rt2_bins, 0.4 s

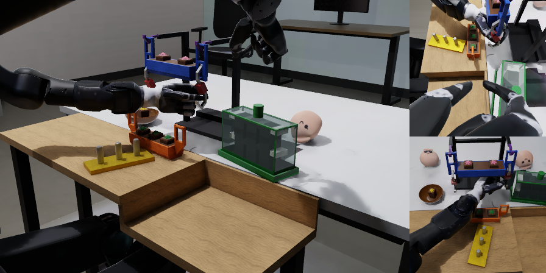R 514 -246 279, 1 70 -71, 100 -1 0, 13, tips -4 99 166, -4 132 182, -15 93 120, -33 96 122, -55 97 119. L 581 -87 147, 7 -100 0, 100 7 1, 4, tips 0 117 156, 0 146 165, 8 104 106, 27 105 107, 46 109 110. Camera -155 -801 418, 67 66 -34, 70 -72 -1

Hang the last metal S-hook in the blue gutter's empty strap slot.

0 128 128 128 128 128 128 202 128 128 128 128 128 128 128 128 128 128 128 128 128 128 128 129 128 121 128 128 128 255 128 128 128 128 128 128 128 128 128 128 128 128 128 128 128
